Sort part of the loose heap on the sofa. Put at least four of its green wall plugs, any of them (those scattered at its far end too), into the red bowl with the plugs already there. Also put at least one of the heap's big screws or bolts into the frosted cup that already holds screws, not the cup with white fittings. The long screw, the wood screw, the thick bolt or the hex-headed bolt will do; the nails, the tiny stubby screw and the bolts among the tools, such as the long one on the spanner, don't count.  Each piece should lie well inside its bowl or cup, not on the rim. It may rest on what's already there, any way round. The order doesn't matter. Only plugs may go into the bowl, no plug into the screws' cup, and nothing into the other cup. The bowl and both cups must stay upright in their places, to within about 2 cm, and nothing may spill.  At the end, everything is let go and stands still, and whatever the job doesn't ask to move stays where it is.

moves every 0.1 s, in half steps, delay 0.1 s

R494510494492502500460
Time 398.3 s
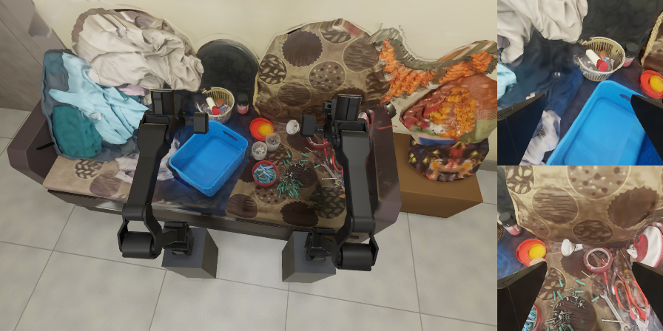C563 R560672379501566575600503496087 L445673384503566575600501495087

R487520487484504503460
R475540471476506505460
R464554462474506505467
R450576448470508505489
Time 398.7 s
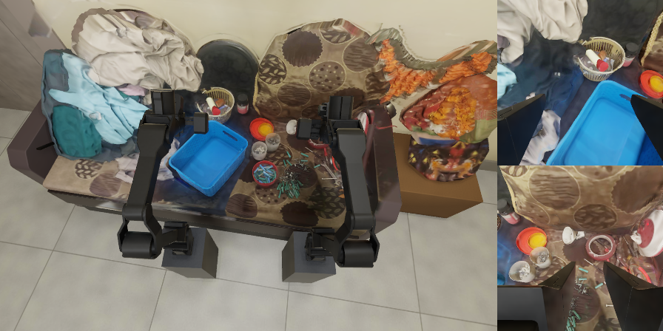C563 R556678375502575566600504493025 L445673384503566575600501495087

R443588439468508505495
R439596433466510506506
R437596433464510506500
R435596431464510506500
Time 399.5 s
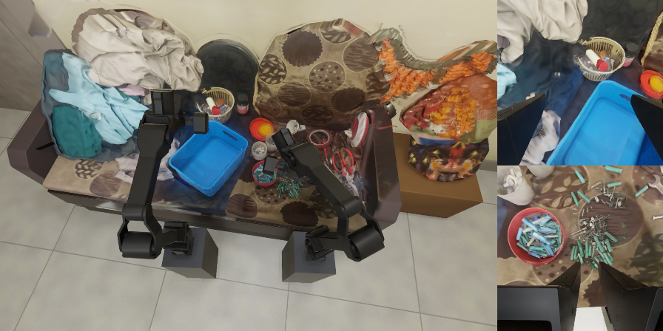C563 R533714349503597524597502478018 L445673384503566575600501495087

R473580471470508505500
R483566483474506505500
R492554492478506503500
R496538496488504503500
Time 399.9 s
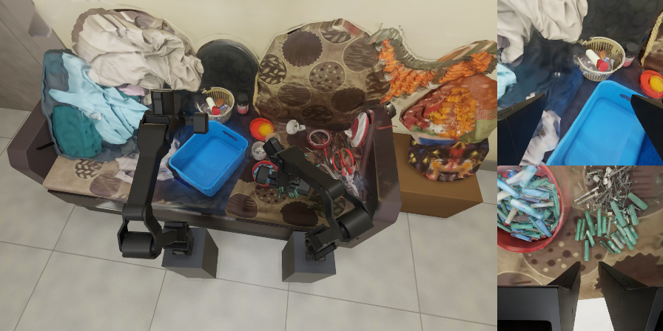C563 R528729344501600504596500472018 L445673384503566575600501495087

R498524500
R498512500
hold
hold
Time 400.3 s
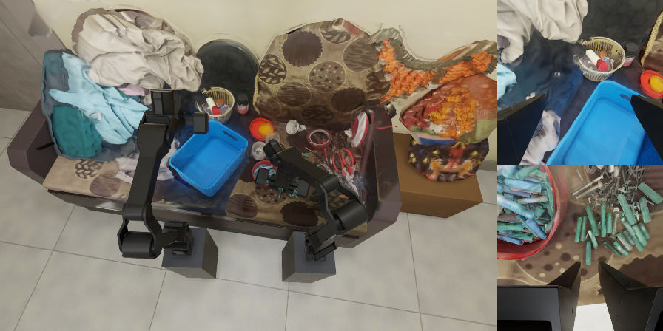C563 R528734344500600501596500471018 L445673384503566575600501495087

hold
R500510496
R500520496
R502530494
R500532496
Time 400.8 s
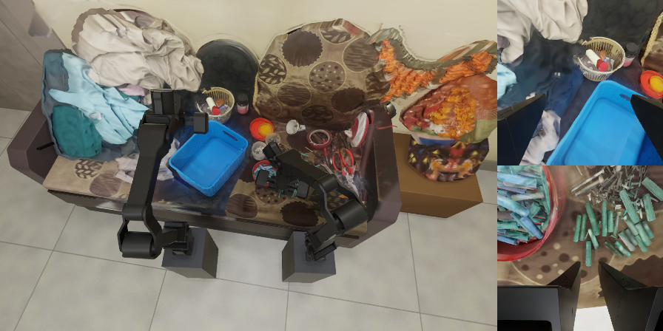C563 R528736343500600501596500471018 L445673384503566575600501495087

R500526498
R500522500
R500516500
R500510500
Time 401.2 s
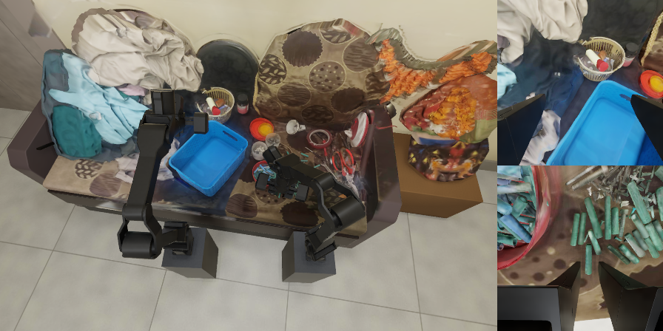C563 R528741342500600501596500471018 L445673384503566575600501495087

R500504500498500500482
R500502500498500500482
R498500500500500500495
hold
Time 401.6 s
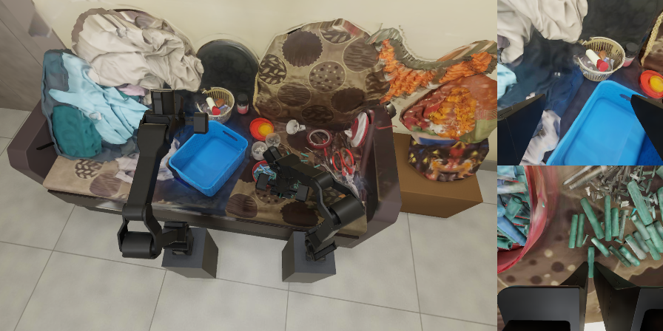C563 R528742342500600500596500471004 L445673384503566575600501495087

hold
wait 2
R500490500
R500478500500498502497
R494450504500486502497
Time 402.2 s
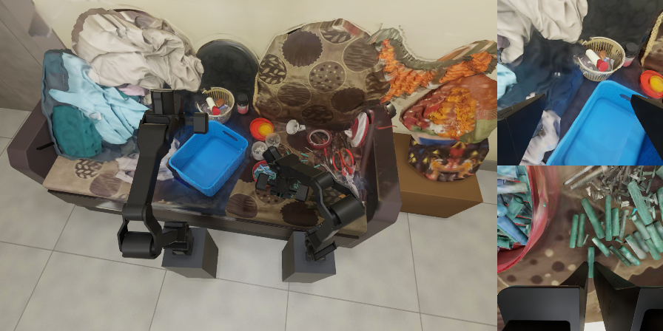C563 R528741342500600501596500471004 L445673384503566575600501495087

R492428506500476500497
R467432534502466500497
R446450554500464500497
R439478563502462500497
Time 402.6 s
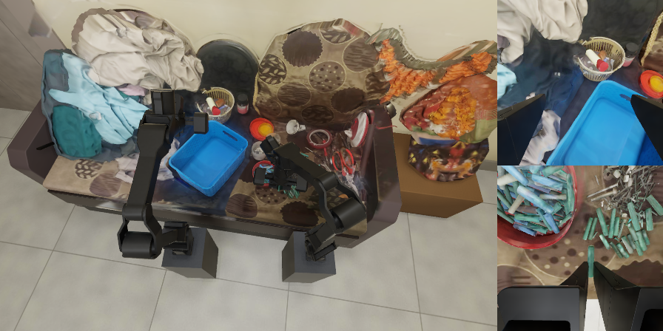C563 R524729347500600500599500487004 L445673384503566575600501495087

R444496557500460498497
R458514542500462498497
R465520534502466500497
R483520519500476500497
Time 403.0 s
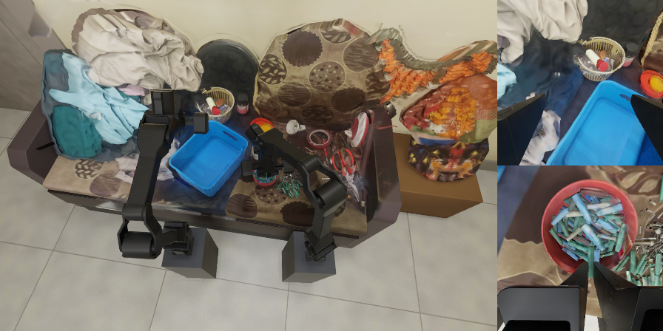C563 R514730357500600499599500514004 L445673384503566575600501495087

R492518510500486500497
R498510502
hold
hold
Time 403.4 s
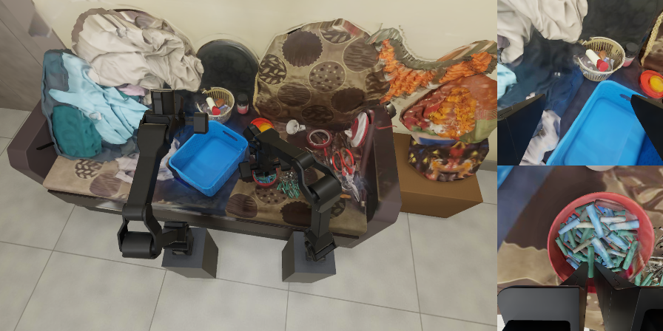C563 R512733359500600499597500523004 L445673384503566575600501495087

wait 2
R500498500500500500514
R500498500500500500514
R502490504500500500512
R504480506
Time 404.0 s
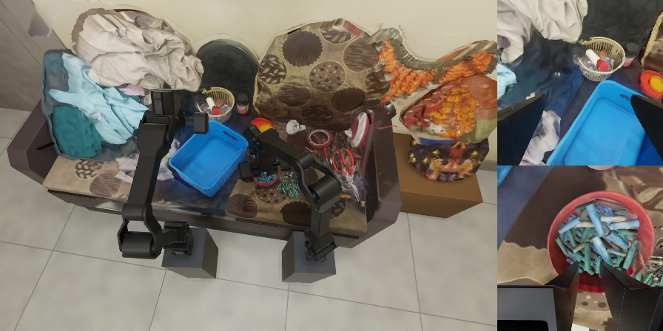C563 R512733359500600499597500523019 L445673384503566575600501495087

R523480529502498500500
R542484548502494500500
R561490569502492498500
R568496579500490498500
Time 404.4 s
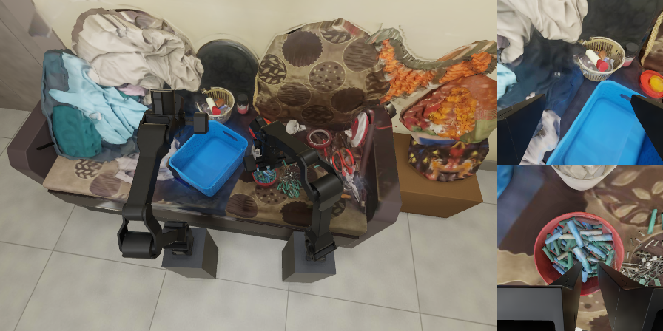C563 R519729367499600500597501526015 L445673384503566575600501495087

R572500581500490498500
R570500579500488498500
R561502567500488498500
R553504560500488500500
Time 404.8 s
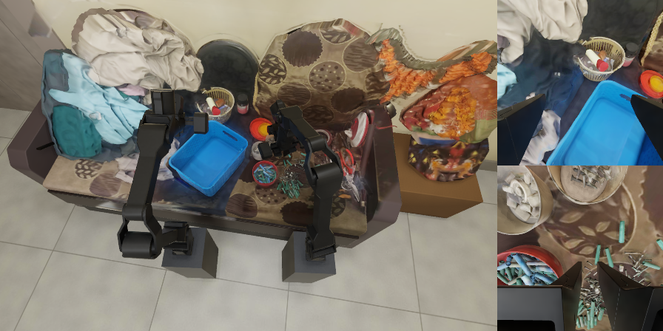C563 R532730381499600499595501532015 L445673384503566575600501495087

R538514544500490500500
R528522533500490500500
R515522517
R508518510
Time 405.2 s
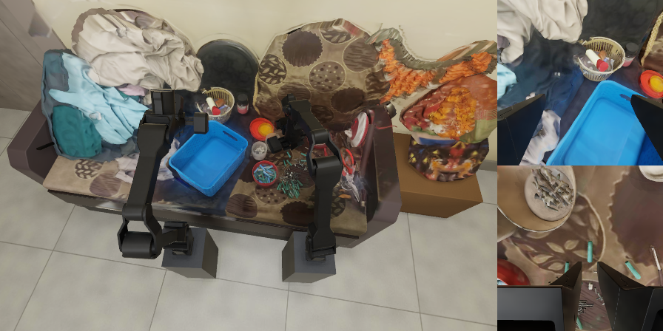C563 R539733389500600498592501538015 L445673384503566575600501495087

R502508502
hold
hold
hold
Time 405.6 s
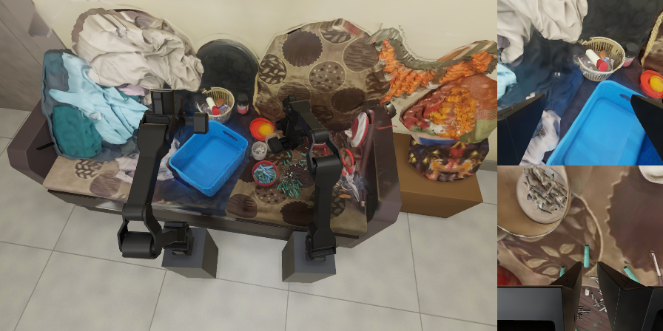C563 R539735389499600498592501539015 L445673384503566575600501495087

hold
R500510500
R500520498
R500526496
R500528498
R500524498
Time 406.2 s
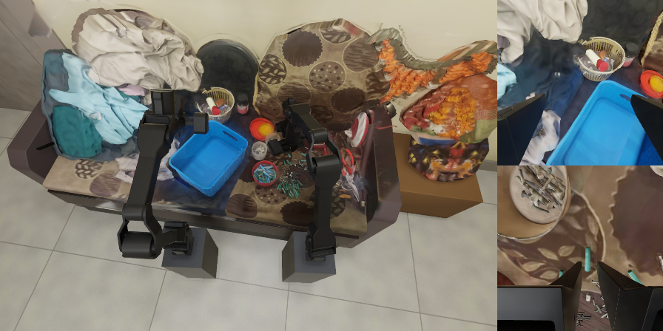C563 R539738389499600498592501539015 L445673384503566575600501495087

R500520500
R502514500
R502510500
R500506500500500498484
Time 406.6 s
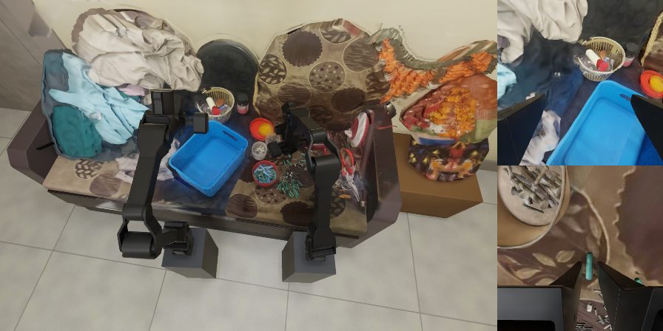C563 R539742389499600498592501539015 L445673384503566575600501495087

R500504498500500498484
R500502498500500500495
hold
hold
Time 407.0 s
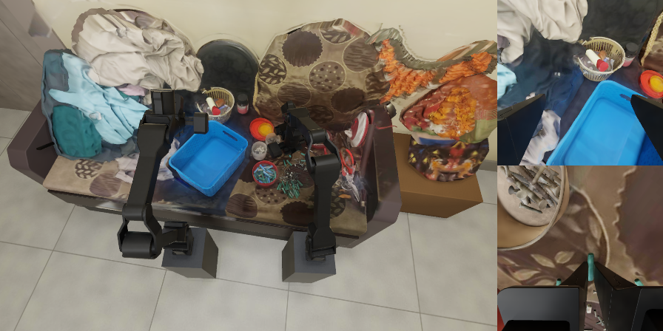C563 R539742389500600499592500539004 L445673384503566575600501495087

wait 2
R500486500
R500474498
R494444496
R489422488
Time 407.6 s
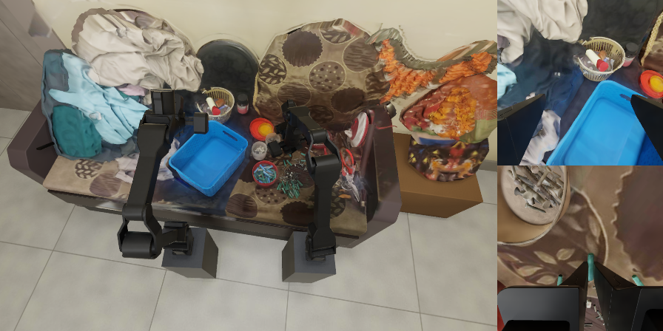C563 R539739389500600498592501539004 L445673384503566575600501495087

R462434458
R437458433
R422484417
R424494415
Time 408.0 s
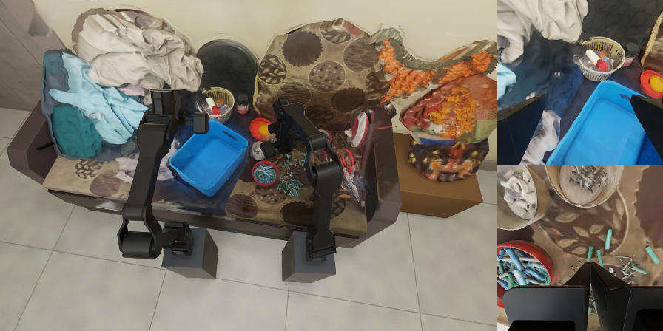C563 R530728379500600498592500539000 L445673384503566575600501495087

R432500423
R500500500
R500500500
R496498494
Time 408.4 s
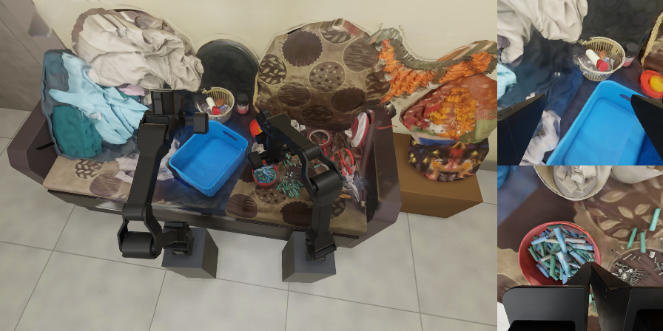C563 R522727370501600499592500539000 L445673384503566575600501495087

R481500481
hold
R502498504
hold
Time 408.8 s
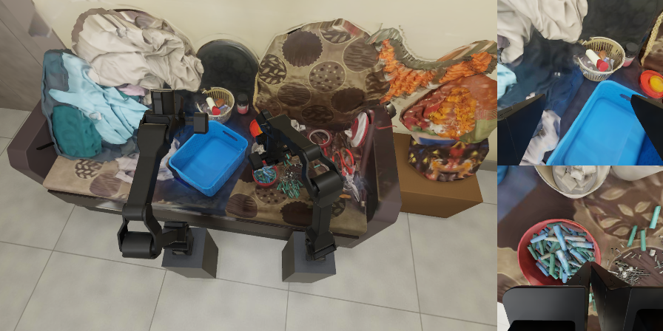C563 R521728368501600499592500539000 L445673384503566575600501495087

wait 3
R508500510498500500517
R517500519500500500517
R536500544500504500515
R553502560500508500500
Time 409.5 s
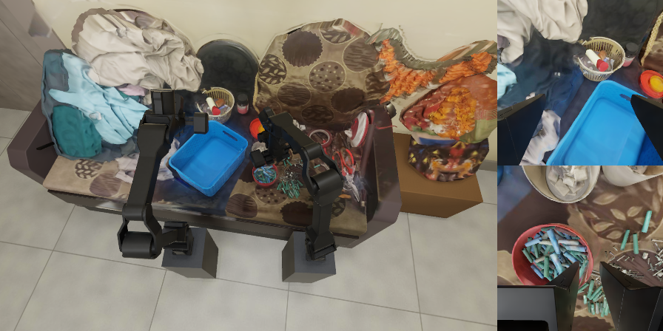C563 R524727373500600499592500538017 L445673384503566575600501495087

R559504569500510500500
R557506567500510500500
R544514552500510500500
R534524541500510502500
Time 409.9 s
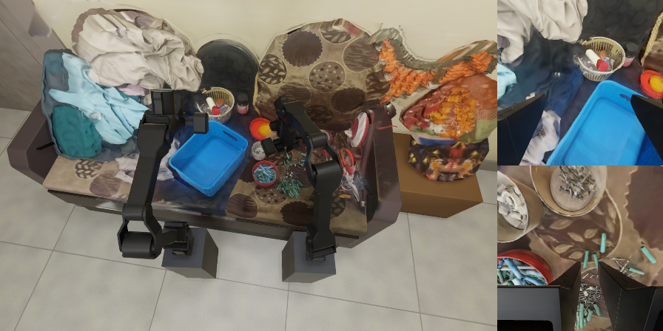C563 R536729386500600499595500531017 L445673384503566575600501495087

R517526521500508502500
R506522510
R500512502
R500506500
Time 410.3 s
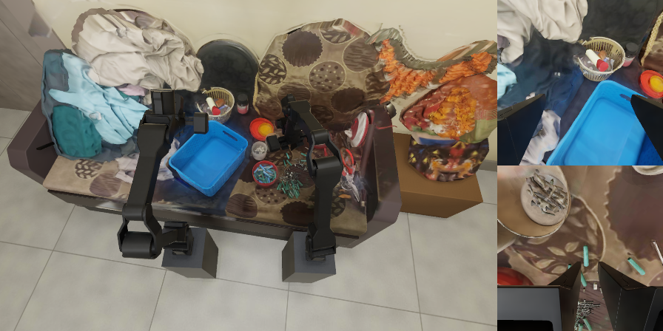C563 R538733388500600499596500528017 L445673384503566575600501495087

hold
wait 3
R498512500498498500500
R498522502500496500500
R498530502500492500500
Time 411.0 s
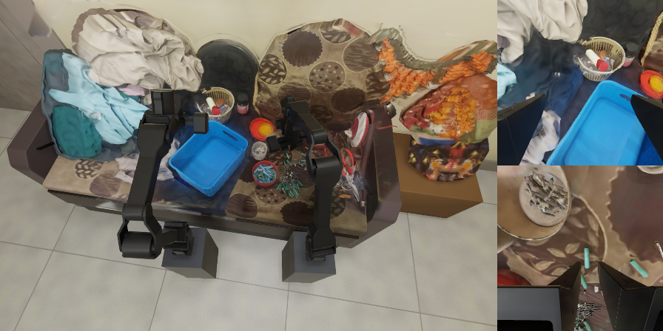C563 R538734388500600499596501528017 L445673384503566575600501495087

R498534502500492498500
R498528502
R500522500
R500516500
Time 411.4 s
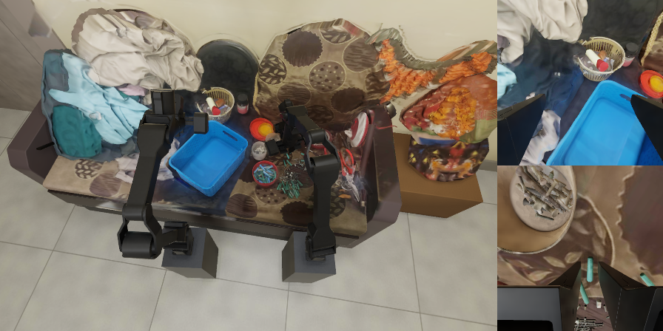C563 R537740389500600499595501532017 L445673384503566575600501495087

R500512500
R500506500500498500483
R502502498500498500483
R502502498498500500495
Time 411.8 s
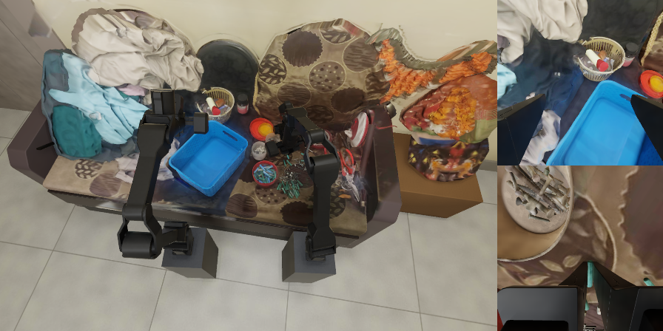C563 R537742389500600499595501532004 L445673384503566575600501495087

hold
hold
hold
hold
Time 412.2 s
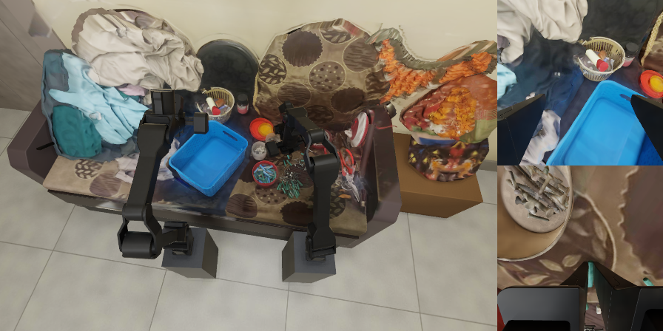C563 R537742389500600498595501533004 L445673384503566575600501495087

R498490498
R500478498
R498450496500488500497
R494428494502478500497
R468434467502466500497
R447450440500462500497
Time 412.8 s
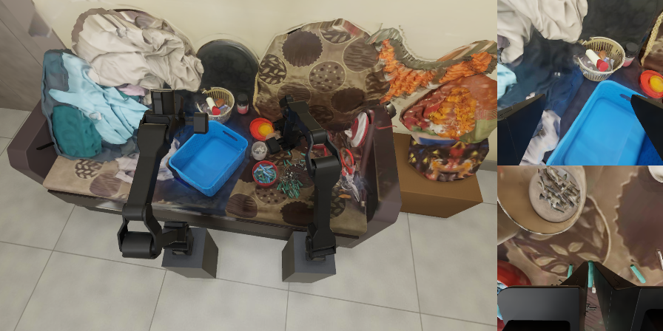C563 R536732387500600499591501542004 L445673384503566575600501495087

R435476425500456500497
R432492421500454500497
R441504429500454498497
R445504440500454500497
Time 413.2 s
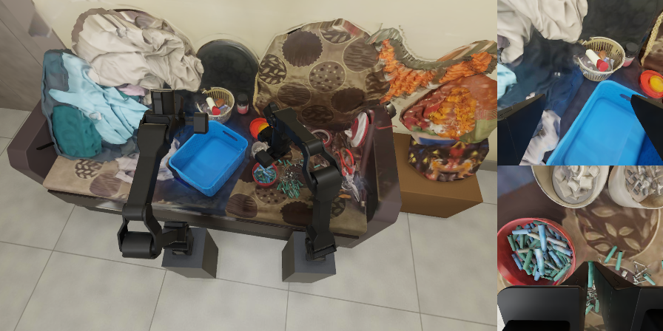C563 R523727373500600498574501567004 L445674384503566575600501495087

R460512456500460500497
R468520465500464500497
R483520481500478500497
R494516492500488500497
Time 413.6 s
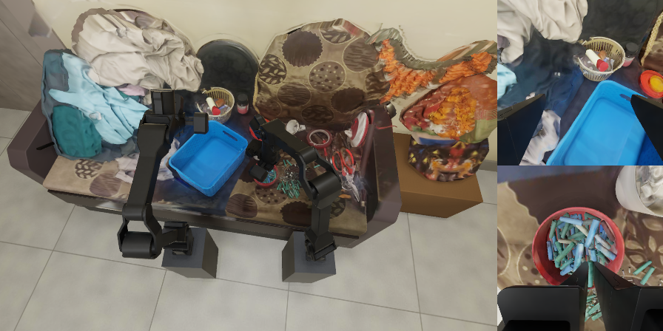C563 R516730365500600498554502584004 L445674384503566575600501495087

R498506500
hold
hold
hold
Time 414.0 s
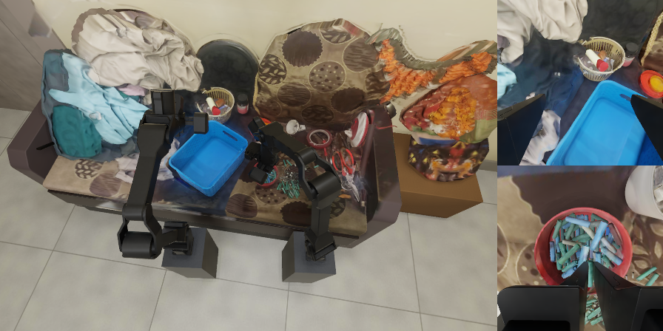C563 R515731364500600498551501586004 L445674384503566575600501495087

hold
R500500500500500500514
R500498500502500500514
R506490504500500500512
R510480506
R539480522
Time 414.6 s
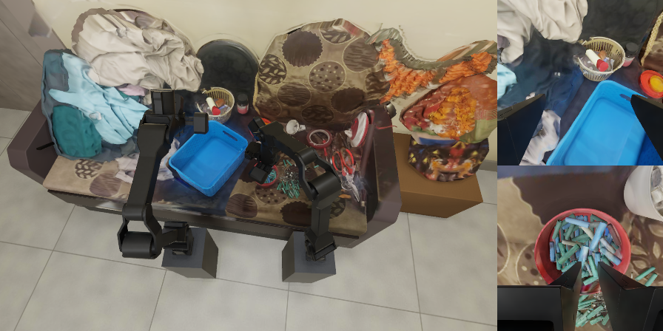C563 R516730365500600499551501586016 L445674384503566575600501495087

R564486539
R587492554502498500500
R595496560
R599500560502496498500
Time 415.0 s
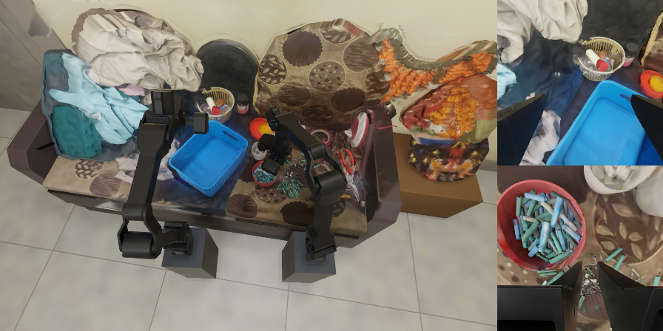C563 R529728373500600498551502586015 L445674384503566575600501495087

R599500560
R587500554500496498500
R576502549
R560514535500496498500
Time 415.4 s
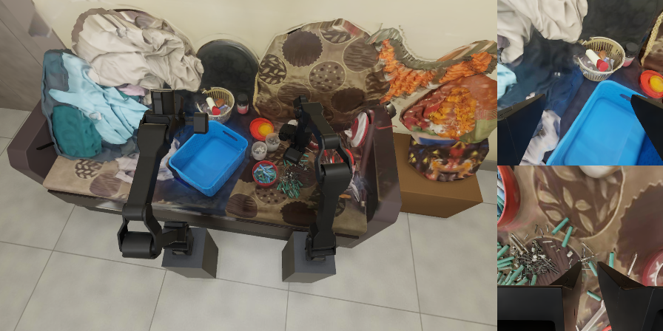C563 R548728384499600498549502587015 L445674384503566575600501495087

R545522528
R525524515
R510520508
R500510502
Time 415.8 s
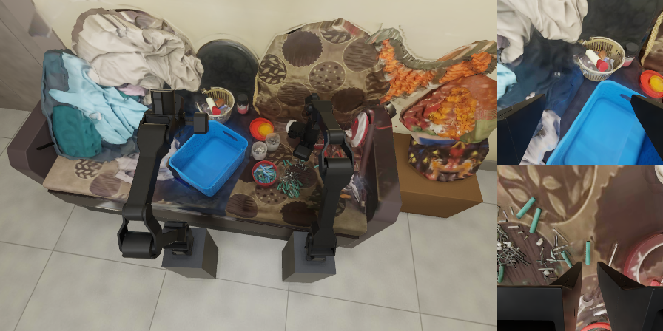C563 R555732388500600498547502588015 L445674384503566575600501495087

hold
hold
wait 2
R502510500
R502522500
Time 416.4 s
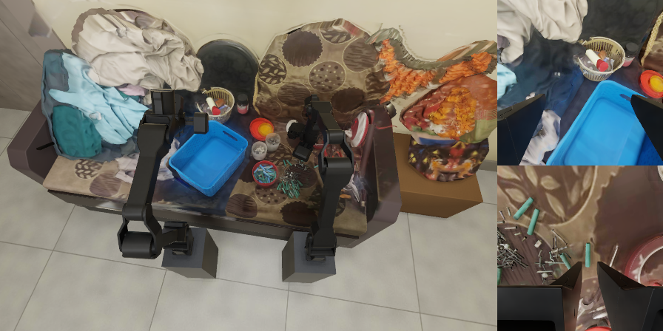C563 R555733388500600498547502588015 L445674384503566575600501495087

R502532498500498500500
R500532498
R500528500502498500500
R500522500
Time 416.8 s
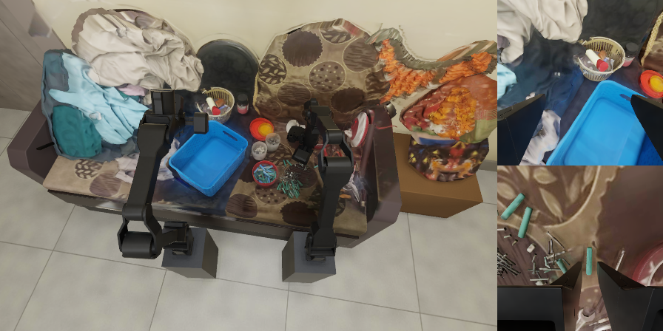C563 R555739388500600498547502588015 L445674384503566575600501495087

R500514500
R500510500
R500506500500500500484
R500504500500500500484
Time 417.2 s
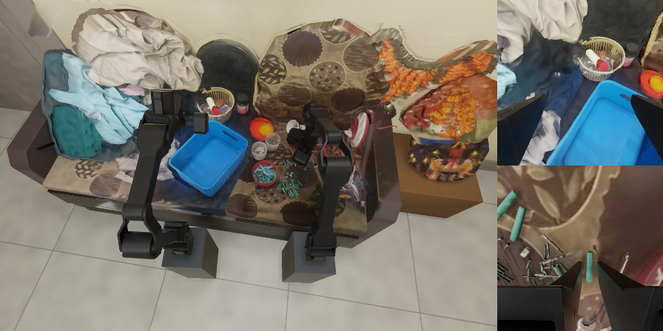C563 R555742388500600499546501589010 L445674384503566575600501495087

R500502498500500500495
hold
hold
hold
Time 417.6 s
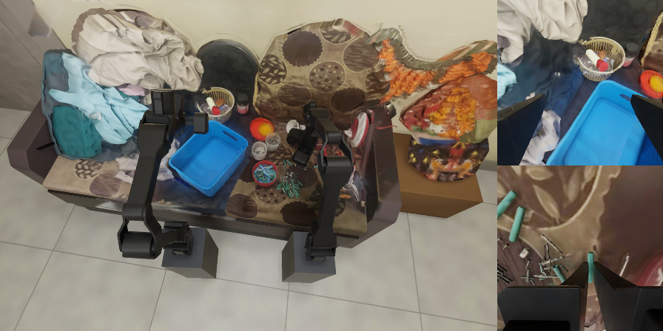C563 R555742388500600500546501589003 L445674384503566575600501495087

hold
R500488498
R500476500
R496448498500498500497
R494424498500496500497
R463426480500494502497
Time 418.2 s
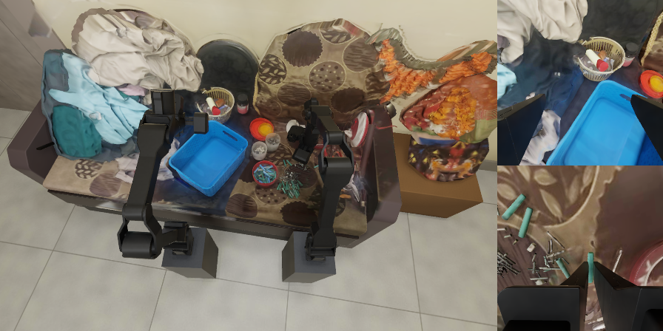C563 R555735388500600499546501589003 L445674384503566575600501495087

R432440461500492502497
R410470450500490500497
R403490446500490500497
R403500444500490500497
